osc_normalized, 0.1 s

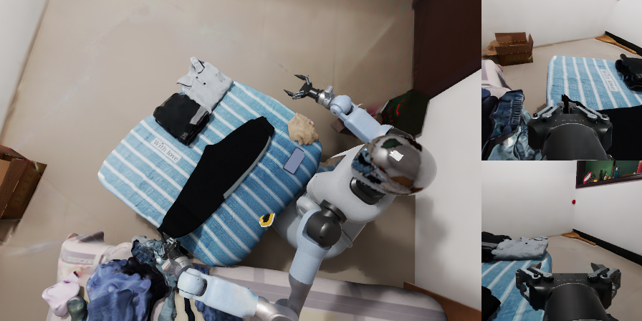R 506 -318 161, 96 12 -25, 13 -99 0, 103. L 433 659 203, 78 -3 -62, 4 -99 10, 10. Camera 238 373 1414, 13 -16 -98, -74 -67 1

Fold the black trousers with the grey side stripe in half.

[0.000, 0.000, 0.000, 0.000, 0.000, 0.000, -1.00, 0.003, 0.001, -0.001, 0.000, 0.000, 0.000, 1.00]
